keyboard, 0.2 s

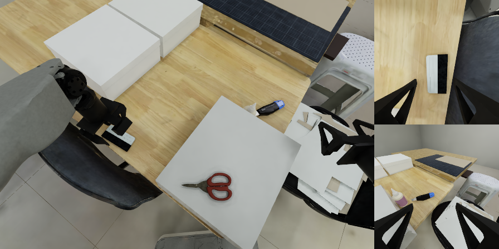R 407 403 200, -8 36 93, 100 0 9, 89. L -176 551 228, 27 95 -14, -49 1 -87, 79. Camera 578, 7 90 42, 100 -8 0

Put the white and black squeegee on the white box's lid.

L> d3 f8 s1 x2
